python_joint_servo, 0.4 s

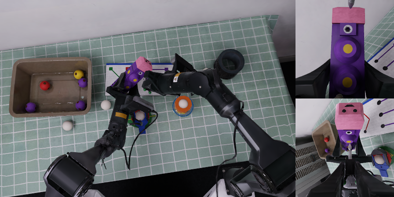R joints 26 95 -78 35 50 34, 343 -26 233, 24 62 -74, -33 -67 -67, 15. L joints -43 112 -42 -29 -59 52, 400 37 144, 93 -32 -16, -34 -66 -67, 49. Camera 123 6 1002, 22 -3 -97, -14 -99 0
right.servo_j([0.458, 1.651, -1.366, 0.613, 0.875, 0.597])
right.gripper.move(0.015)
left.servo_j([-0.759, 1.949, -0.739, -0.507, -1.023, 0.915])
left.gripper.move(0.049)

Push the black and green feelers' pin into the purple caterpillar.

right.servo_j([0.447, 1.712, -1.403, 0.658, 0.890, 0.557])
right.gripper.move(0.000)
left.gripper.move(0.038)
